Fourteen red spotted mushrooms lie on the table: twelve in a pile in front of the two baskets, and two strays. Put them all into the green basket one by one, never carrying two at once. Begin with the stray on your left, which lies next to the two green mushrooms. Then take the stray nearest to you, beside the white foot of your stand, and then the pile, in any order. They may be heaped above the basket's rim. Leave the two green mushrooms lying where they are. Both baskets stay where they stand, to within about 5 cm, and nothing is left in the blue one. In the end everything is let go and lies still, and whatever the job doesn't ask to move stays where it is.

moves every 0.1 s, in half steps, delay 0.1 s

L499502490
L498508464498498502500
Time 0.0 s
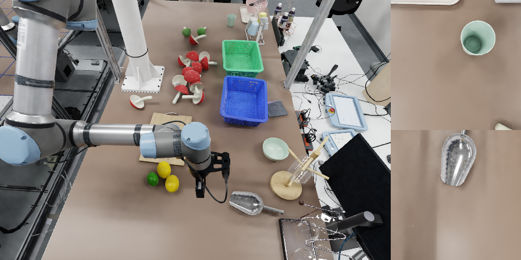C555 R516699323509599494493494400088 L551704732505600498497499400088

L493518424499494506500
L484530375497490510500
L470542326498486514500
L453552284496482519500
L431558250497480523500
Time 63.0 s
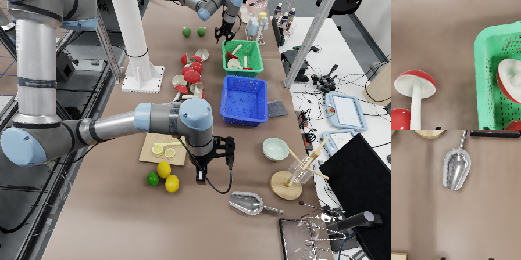C555 R515675323509599494493494400052 L552713582482598511598519491052

L496500496
hold
hold
hold
L470532503496498502500
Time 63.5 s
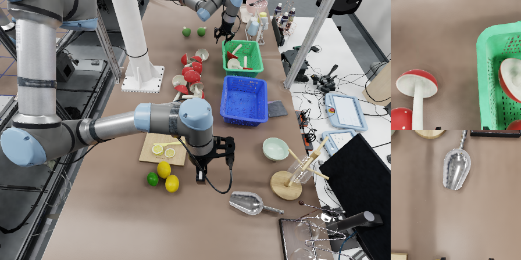C555 R515675323509599494493494400052 L551713582481598511598520491052

L401596515489496511500
L327650532484494520500
L340636530486494518500
L339624535486494520500
L388580525491496513500
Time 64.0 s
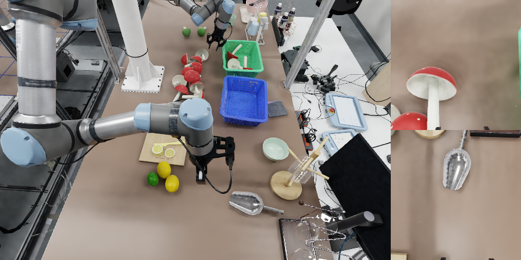C555 R515675323509599494493494400052 L536727584476597506597525491052

L428548518495496509500
L459526511
L481512506
L490506503
L496502502
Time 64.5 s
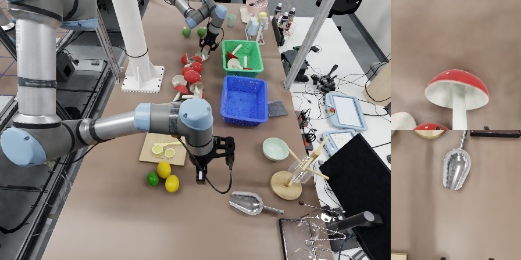C555 R515675323509599494493494400052 L525735586471596503595529492052

hold
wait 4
L498510500499504494500
L492522501499508488500
L486532502498512480500
L482538500499514478500
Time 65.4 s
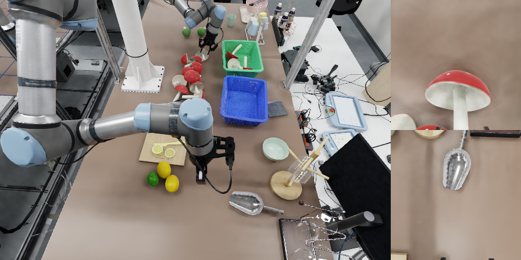C555 R515675323509599494493494400052 L524736587473596503596527491052

L484542500500512480500
L486546500500508484500
L490540501499506488500
L492536501499504492500
L492534503
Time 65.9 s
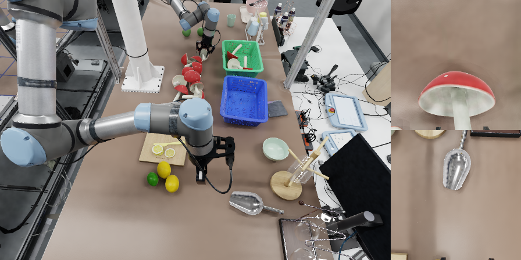C555 R515675323509599494493494400052 L522742587482598503597518486052

L494528503500500498460
L496520502500500500460
L496514502500500500460
L498510502
L498508502500500500460
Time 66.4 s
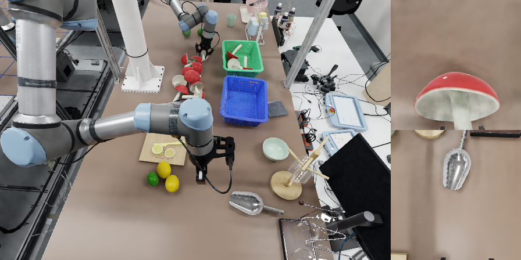C555 R515675323509599494493494400052 L521745587484599503597517485034

L498506502500500500473
L500498502502500500479
L500490502502500500479
L504478502502500500479
L506466501
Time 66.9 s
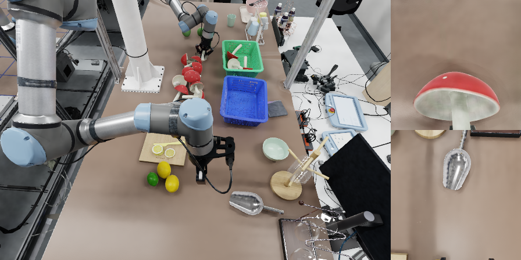C555 R515675323509599494493494400052 L521746587484599503598517485020

L512456499
L516450496
L518448496
L516448496
L522450497
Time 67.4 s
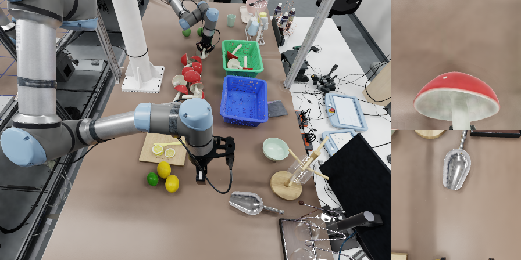C555 R515675323509599494493494400052 L522741588484599504597517485020

L526452497
L530456499
L534456498
L536456498
L536458498
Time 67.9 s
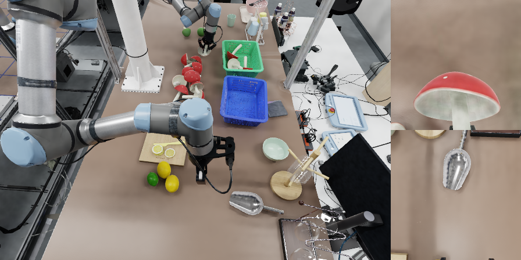C555 R515675323509599494493494400052 L526734588484599504597517485020

L538458498
L538460498
L540462497
L540462497
L540464497
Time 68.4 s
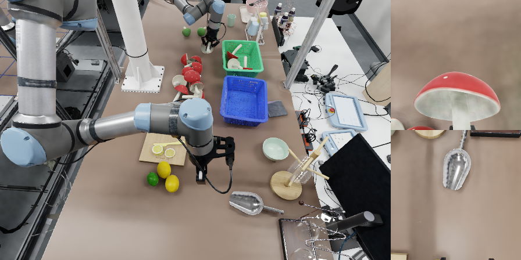C555 R515675323509599494493494400052 L531729588484599504597517485020

L540464497
L542464499
L542464499
L542466499
L544466499
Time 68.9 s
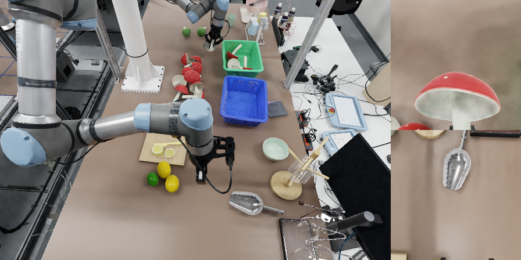C555 R515675323509599494493494400052 L537724588484599504597517485020

L544466499
L542466499
L542466499
L542466499
L544466499
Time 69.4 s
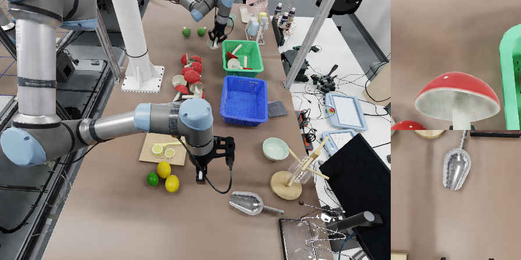C555 R515675323509599494493494400052 L543720588484599504597517485020

L544466499
L544466499
L544466499
L542468499
L542468499
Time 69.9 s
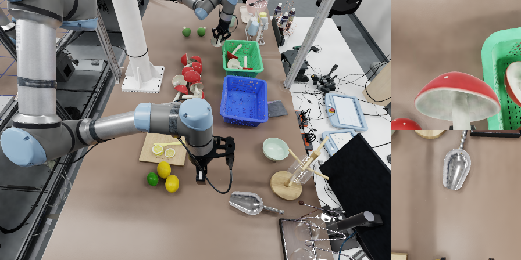C555 R515675323509599494493494400052 L549716588484599504597517485020

L532476498
L522482499
L514486498
L508490499
L506492497
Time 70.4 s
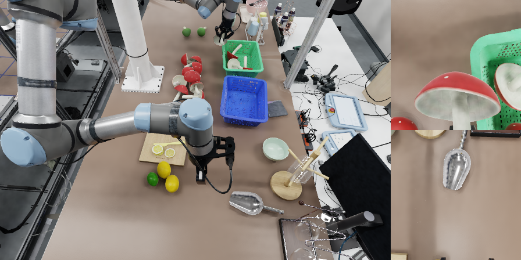C555 R515675323509599494493494400052 L553713588484599504597517485020

L504494498
L504494498
L502496500
hold
hold
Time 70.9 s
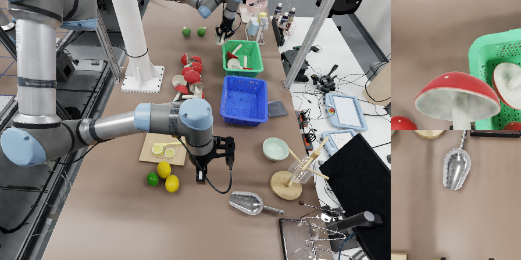C555 R515675323509599494493494400052 L554712588484599504598517485020

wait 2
L512504499498504500490
L548514494496514496490
L600526491493530493490
L656536490490548487490
L701542495490562481490
L726542502490570479490
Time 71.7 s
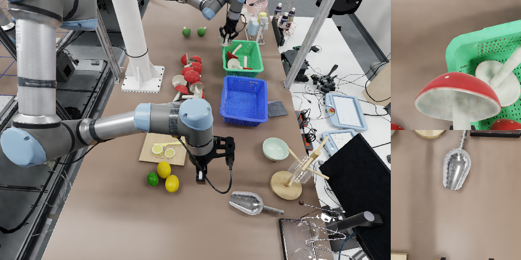C555 R515675323509599494493494400052 L564715587487599502596514474020

L729536512491572477490
L707528518494566479490
L661520520494552485490
L609512516497536488490
L564506511499522494490
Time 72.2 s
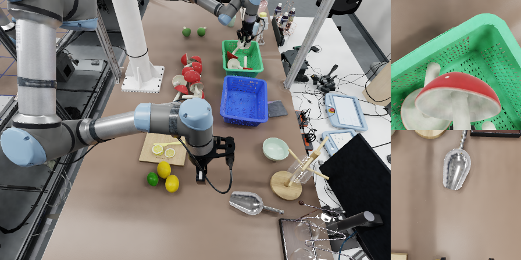C555 R515675323509599494493494400052 L595720588498600500582502443020

L533502506500512496490
L516502502
L508500501
L504500502
hold
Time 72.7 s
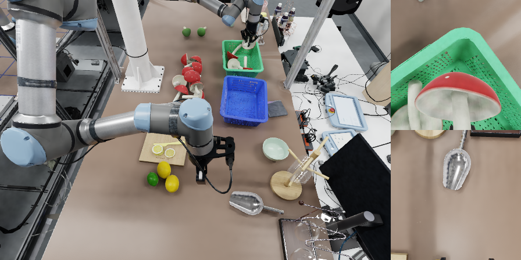C555 R515675323509599494493494400052 L601721589500600500578500437020

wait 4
L498512498
L496524498
L496536498
L494546497
L492552497
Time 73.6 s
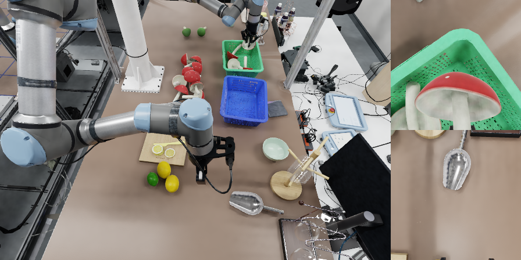C555 R515675323509599494493494400052 L601722589500600500578500437020

L492554497
L492556499
L492556499
L494556499
L494554499
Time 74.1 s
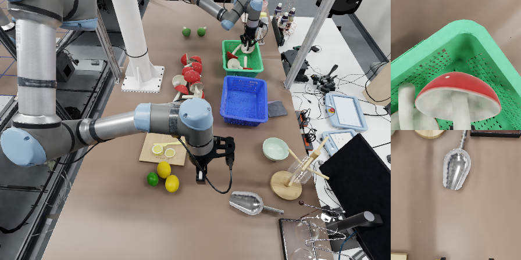C555 R515675323509599494493494400052 L600729589500600500578500437020

L494554499
L496552496
L496552496
L496550496
L496548496
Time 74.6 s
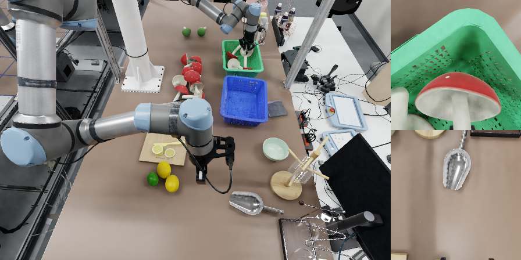C555 R515675323509599494493494400052 L600737589500600500578500437020

L496544496
L496538496
L496532496
L496522496500500500532
L496514496500500500532
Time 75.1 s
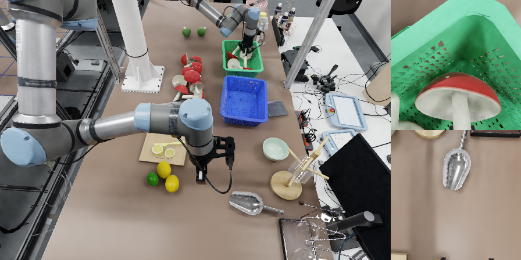C555 R515675323509599494493494400052 L600743589500600500578500437020

L498508496500500500532
L498506496500500502532
L498494496500500502528
L496486496500500502513
L496472496
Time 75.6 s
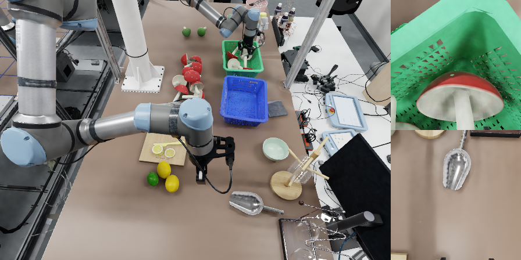C555 R515675323509599494493494400052 L600744589500600500578500438051

L496462496
L498454500
L498452504
L496452500
L494450499
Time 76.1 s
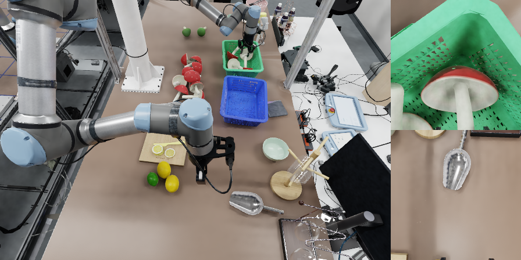C555 R515675323509599494493494400052 L599739588499600500578501437051

L493450495
L491452495
L489454491
L487456489
L484456488
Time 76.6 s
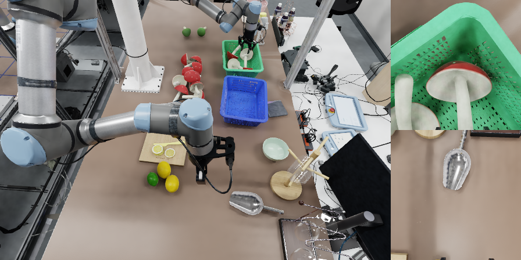C555 R515675323509599494493494400052 L598732586499600500578501437051

L484460488
L489470493
L494480497
L496488500
L498494504
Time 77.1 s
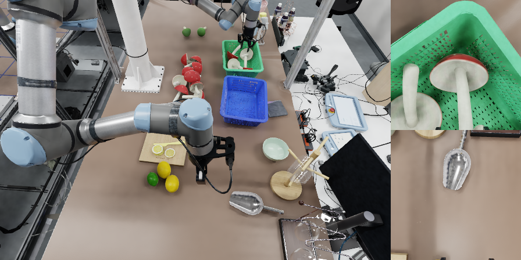C555 R515675323509599494493494400052 L596727584499600500578501437051

L500496504
L501498506
L500498504
hold
hold
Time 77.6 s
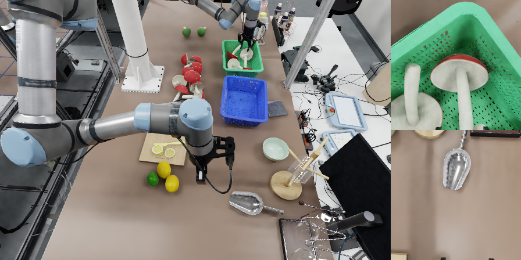C555 R515675323509599494493494400052 L596726584499600500578501438051

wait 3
L474496453500508500500
L405484338502526500500
L297456191504552500500
L307458208504550500500
L343462271502540500500
L266432221500552500500
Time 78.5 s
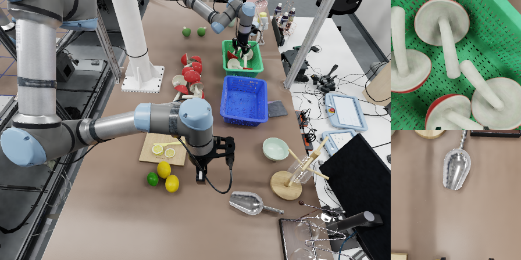C555 R515675323509599494493494400052 L580723559500600502568502427051

L312444288500540500500
L348452332500532500500
L274416285498546500500
L320432334498536500500
L354442368498530500500
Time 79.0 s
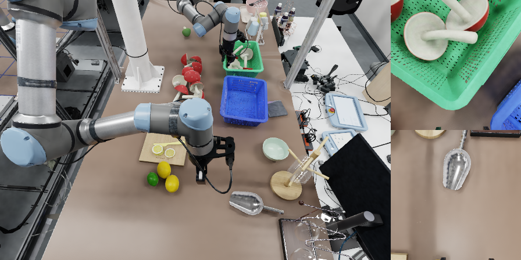C555 R515675323509599494493494400052 L553715528500600502552502414051

L309418349496538500500
L315418364496536500500
L346430389496530500500
L391448424498520500500
L437470457498512500500
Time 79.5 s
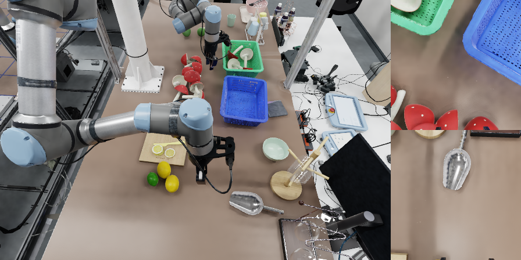C555 R515675323509599494493494400052 L528704507500600501535501406051

L467484478
L482492486
L489494491
L493496493
L498498496
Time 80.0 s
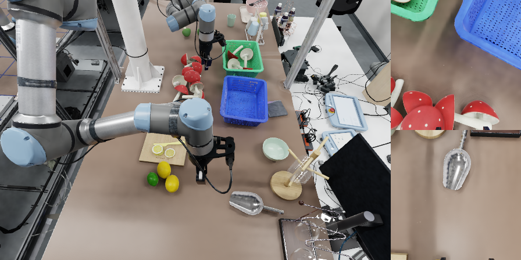C555 R515675323509599494493494400052 L522701503500600500532500405051

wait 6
L502502502
hold
hold
L493520489
L470568453502508500500
L438632413502516500500
L399684379500524500500
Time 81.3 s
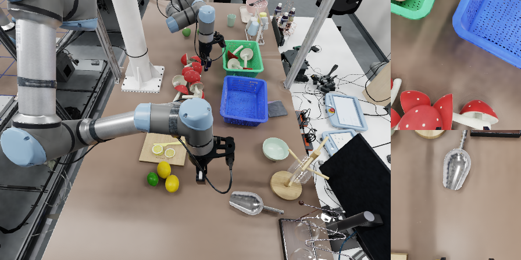C555 R515675323509599494493494400052 L521704501500600500531500405051

L409658394500520500500
L394664398498522500500
L406634418498518500500
L427596440498514500500
L449562462500508500500
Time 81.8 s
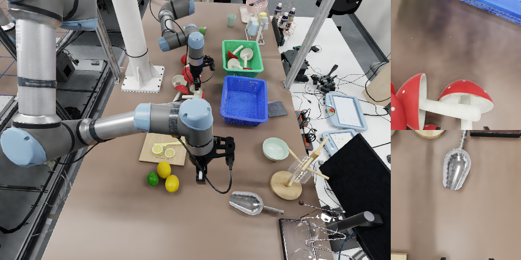C555 R515675323509599494493494400052 L508728486500600500521500402051

L469532477
L482514486
L489506491
L491500493
L493500495
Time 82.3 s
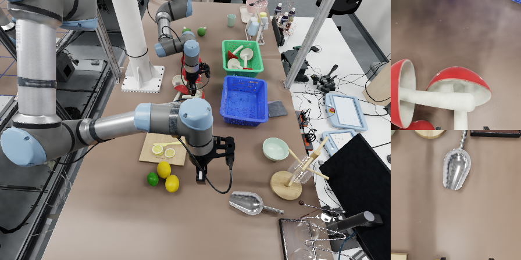C555 R515675323509599494493494400052 L504734483500600501519501402051

L496498496
hold
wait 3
L502510502
L500522502
L500534504500496500500
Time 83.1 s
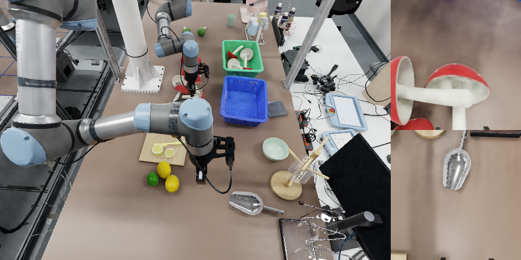C555 R515675323509599494493494400052 L503734482500600500518500402051

L500546504
L499552506
L501556506
L501552506
L501548506
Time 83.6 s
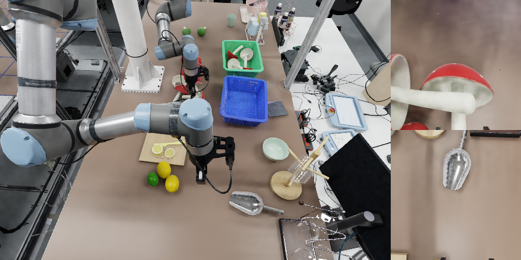C555 R515675323509599494493494400052 L503740482500600500520500402051

L501544506
L500534504500498500460
L500524504500498500460
L500516504500498500460
L500512504
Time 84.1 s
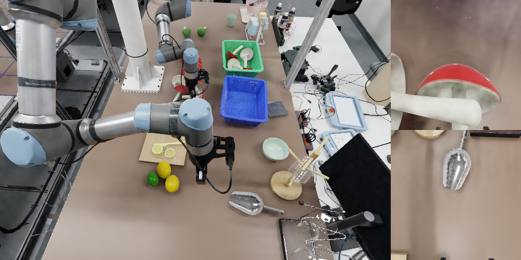C555 R515675323509599494493494400052 L503745482500600500521500402046

L498510504500500500460
L498510504500500500473
L500502502500500500481
L500494500502500500481
L502482496502500500481
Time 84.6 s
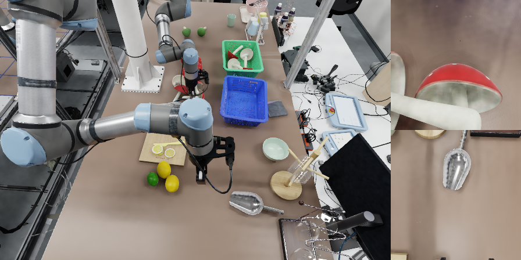C555 R515675323509599494493494400052 L503745482500600500521500402019

L503472494
L503460488
L504450483
L506446483
L506444485
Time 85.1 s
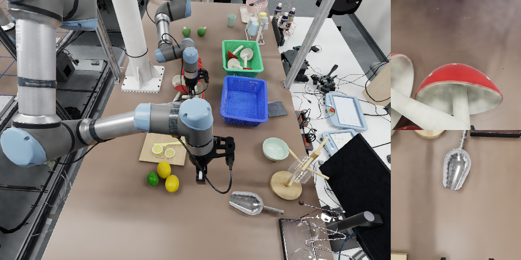C555 R515675323509599494493494400052 L503742482500600501521501402019

L505444487
L505444487
L505444489
L505444489
L505442491
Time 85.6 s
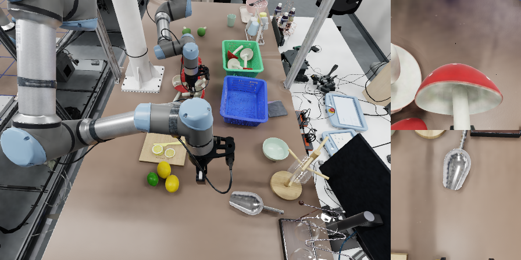C555 R515675323509599494493494400052 L503735480500600501521501402019

L505442491
L505442493
L503442494
L503444494
L503444494
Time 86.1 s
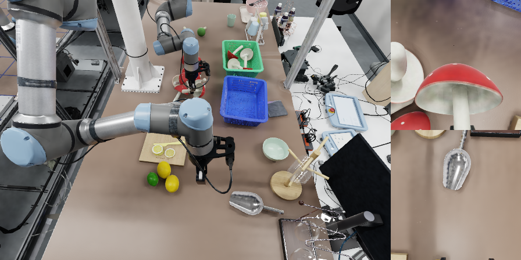C555 R515675323509599494493494400052 L503728479500600501521501402019

L503444494
L504442496
L504442496
L504442496
L504442496
